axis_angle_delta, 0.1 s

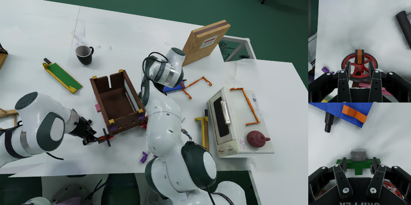R 584 -141 43, -18 19 -96, -75 -66 2, 64. L 327 143 100, -9 -43 -90, 88 39 -27, 39. Camera 150 11 868, 43 -18 -89, -2 -98 19

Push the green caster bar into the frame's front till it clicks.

right position: -0.1 0.3 -1.9; rotation: 0.57 -0.65 -0.50 0.7; gripper: 6.4
left position: 0.0 0.0 0.0; rotation: -0.39 -0.64 -0.66 0.2; gripper: 3.8
